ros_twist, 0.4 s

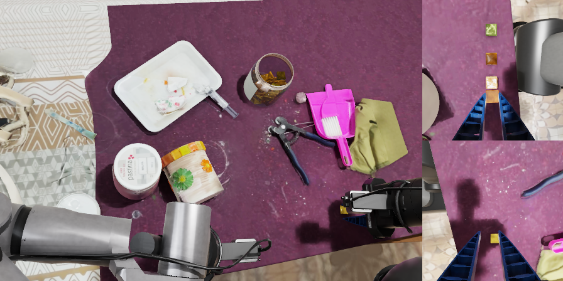R 240 -273 60, 2 27 -96, 100 -4 0, 28. L 163 70 44, 0 -26 -97, -100 -2 1, 18. Camera 156 190 859, 30 -18 -94, -5 -98 17

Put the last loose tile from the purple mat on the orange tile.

right_twist: {linear: {x: 0.019, y: -0.076, z: -0.010}, angular: {x: -0.02, y: 0.00, z: -0.01}}
right_gripper: {position: 0.027}
left_twist: {linear: {x: 0.001, y: -0.066, z: -0.012}, angular: {x: 0.01, y: 0.00, z: 0.04}}
left_gripper: {position: 0.011}
